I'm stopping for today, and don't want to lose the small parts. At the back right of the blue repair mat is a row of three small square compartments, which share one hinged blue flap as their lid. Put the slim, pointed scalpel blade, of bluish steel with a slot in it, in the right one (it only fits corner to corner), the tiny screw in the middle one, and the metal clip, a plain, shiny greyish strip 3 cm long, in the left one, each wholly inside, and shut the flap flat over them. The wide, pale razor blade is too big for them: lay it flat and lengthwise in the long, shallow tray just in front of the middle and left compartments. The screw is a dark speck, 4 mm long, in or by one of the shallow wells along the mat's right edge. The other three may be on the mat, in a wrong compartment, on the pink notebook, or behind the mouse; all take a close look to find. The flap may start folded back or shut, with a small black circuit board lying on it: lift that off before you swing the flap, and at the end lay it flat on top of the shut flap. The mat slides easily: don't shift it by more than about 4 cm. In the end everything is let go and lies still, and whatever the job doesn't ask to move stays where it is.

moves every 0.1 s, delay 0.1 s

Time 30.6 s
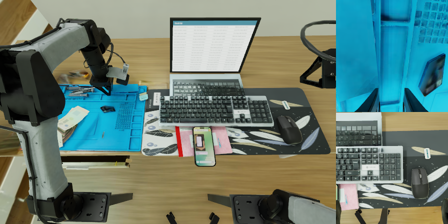C563 R587569305501590545600499499098 L436633340501598481506481402023

L500500500500501501489
L500500501500501500492
L500500501500500500494
L500500500500500500495
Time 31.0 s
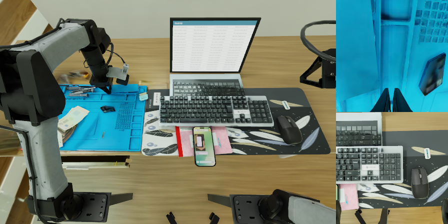C563 R587569305501590545600499499098 L436633340501598481506481402005

hold
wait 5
L500505498
L500510497
L500510498
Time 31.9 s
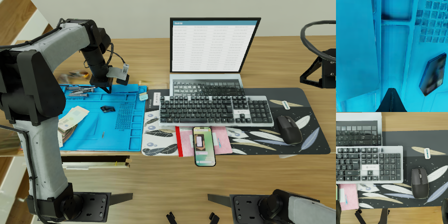C563 R587569305501590545600499499098 L436634339500598480506480402000

L500510501
L500508504
L500509503
L500507504
